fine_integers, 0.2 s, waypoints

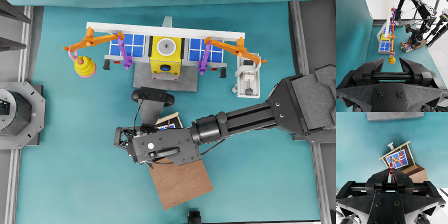R -87 40 105, 18 -1 -98, -15 -99 -2, 7. L 114 290 308, -6 -86 -51, -100 6 2, 49. Camera -150 0 778, 20 -1 -98, -2 -100 0
-8676,4046,10451,-31123,2445,-2785,718,11411,28973,30827,15381,-16138,8629,4937

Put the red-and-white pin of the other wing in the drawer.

-8477,3676,6506,-31392,2507,-2709,0,11386,28967,30804,15421,-16160,8551,5044
